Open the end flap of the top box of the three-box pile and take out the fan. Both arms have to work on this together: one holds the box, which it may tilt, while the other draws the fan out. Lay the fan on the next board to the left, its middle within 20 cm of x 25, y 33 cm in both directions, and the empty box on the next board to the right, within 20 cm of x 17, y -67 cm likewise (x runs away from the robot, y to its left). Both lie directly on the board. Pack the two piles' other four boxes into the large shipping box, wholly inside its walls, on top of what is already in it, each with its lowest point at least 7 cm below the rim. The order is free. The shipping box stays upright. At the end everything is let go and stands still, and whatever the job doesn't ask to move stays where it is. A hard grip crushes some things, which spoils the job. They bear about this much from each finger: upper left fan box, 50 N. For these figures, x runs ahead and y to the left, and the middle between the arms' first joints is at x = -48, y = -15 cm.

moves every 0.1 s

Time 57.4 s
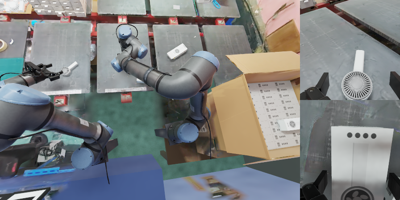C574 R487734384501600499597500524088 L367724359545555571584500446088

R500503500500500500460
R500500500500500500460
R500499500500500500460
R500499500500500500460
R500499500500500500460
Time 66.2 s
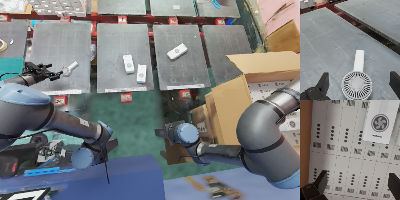C574 R714643297500600499525499403088 L367724359545555571584500446088

R449464515500494500500
R449463515500493500500
R449462516500493500500
R449462515500494500500
R449463515500494500500
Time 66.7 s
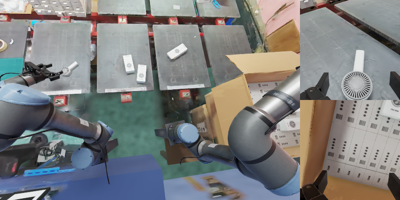C574 R690626304500600499535499406088 L367724359545555571584500446088

R450464514501494500500
R451464514501493500500
R461471512500495500500
R469477510500496500500
R485489505
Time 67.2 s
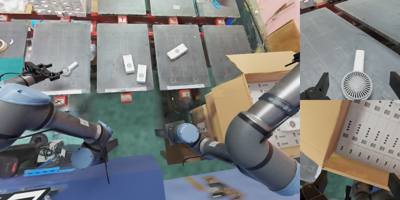C574 R673614310500600499542500409088 L367724359545555571584500446088

R493495501
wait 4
R499502505
R498508521500496500500
R494518545500492500500
R487529570500487500500
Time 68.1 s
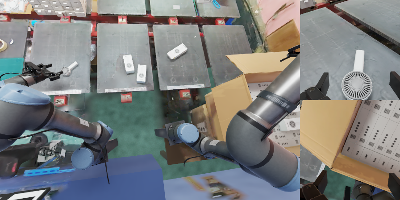C574 R671615317500600500547500411088 L367724359545555571584500446088

R475539590500484500500
R460549605500481500500
R441559615499479500500
R420568620499476500500
R443545577500484500500
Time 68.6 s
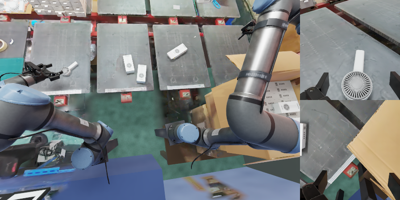C574 R647641368500600500573500432088 L367724359545555571584500446088

R428550574500483500500
R402562578500480500500
R411555567500482500500
R402558554500482500500
R380568549500479500500
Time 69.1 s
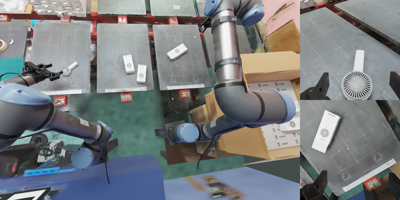C574 R608665397500600500589500455088 L367724359545555571584500446088

R392560541499481500500
R390559525500482500500
R373568514500480500500
R387560510500482500500
R395557495499483500500
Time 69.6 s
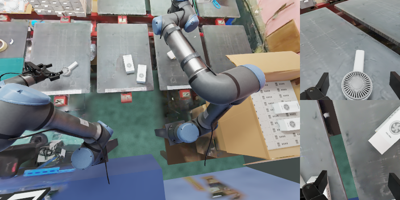C574 R554693407500600500599500483088 L367724359545555571584500446088

R387562483500482500500
R400554483500484500500
R413549476500486500500
R414550468500486500500
R393562453500482499500
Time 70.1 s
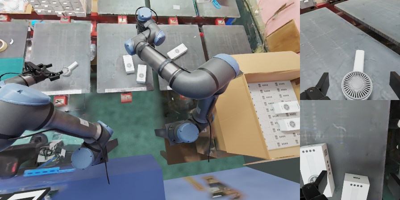C574 R508719396500600500600500509088 L367724359545555571584500446088

R418550456500485499500
R441537464500489500500
R465523477500493500500
R485511489
R496504497
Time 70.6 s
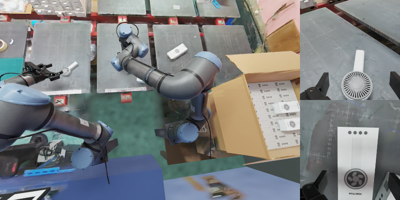C574 R488731384500600500597500523088 L367724359545555571584500446088

hold
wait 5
R500504500
R500508500
R500511500
R500511500
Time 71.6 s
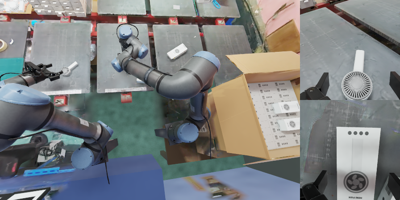C574 R488734384500600500597500523088 L367724359545555571584500446088

R500511500499499500500
R500511500
R500510500
R500508501
R501508500
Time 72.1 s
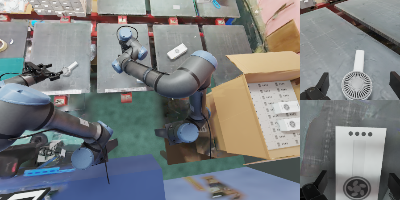C574 R488739384500600499597500524088 L367724359545555571584500446088

R500508500
R500508500
R500508501
R501508500
R501508500
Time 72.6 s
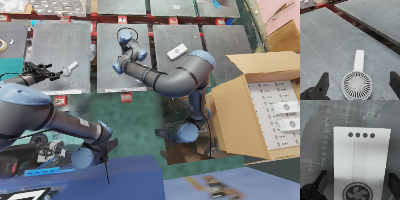C574 R488742384500600499597500524088 L367724359545555571584500446088

R501508500
R500508501
R500508501
R501505500500500500460
R501502500500500500460
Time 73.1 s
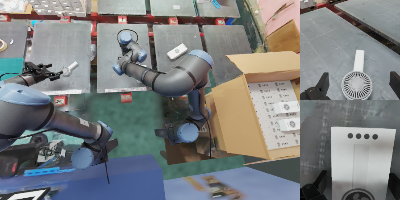C574 R488746384500600499597500524080 L367724359545555571584500446088

R501500500500500500460
R500499501500500500460
R500499501500500500460
R500499501500500500460
R500495501500500500460
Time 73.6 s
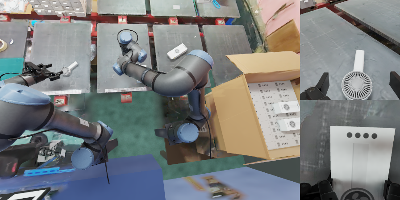C574 R488746384500600499597500524063 L367724359545555571584500446088

R500491501
R500488500
R500486501
R500487501
R500486501
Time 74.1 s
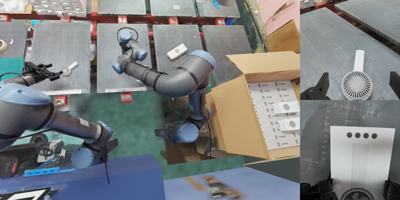C574 R488741384501600499597500524063 L367724359545555571584500446088

R500487501
R500489501
R499489501
R500488501
R500486501
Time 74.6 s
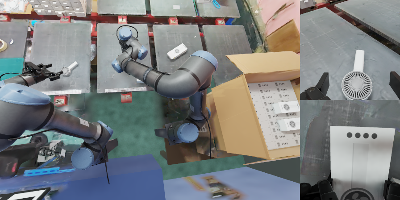C574 R488737384501600499597500524063 L367724359545555571584500446088

R500486501
R500486501
R499486501
R500487501
R500489501
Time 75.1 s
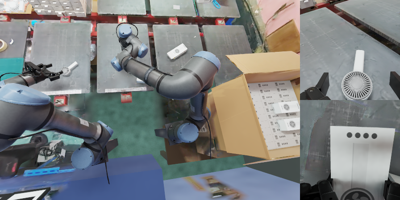C574 R488732384501600499597500524063 L367724359545555571584500446088

R500493501
R500496501
R500497501
R500498501
R500498501
R500498501
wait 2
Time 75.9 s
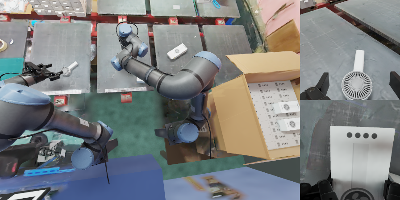C574 R488731384500600499597500524063 L367724359545555571584500446088

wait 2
R505496504500502500490
R521484516500504500490
R546465532500509500490
R574445545500513500490
R602428550500517500490
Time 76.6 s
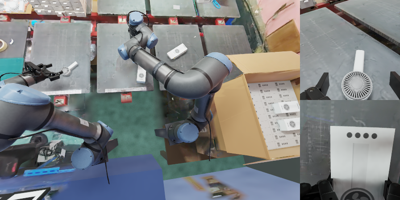C574 R502720394500600499599500515063 L367724359545555571584500446088

R627415547500520500490
R588442528500514500490
R601435519501515500490
R628421507500518500490
R614430505500516500490
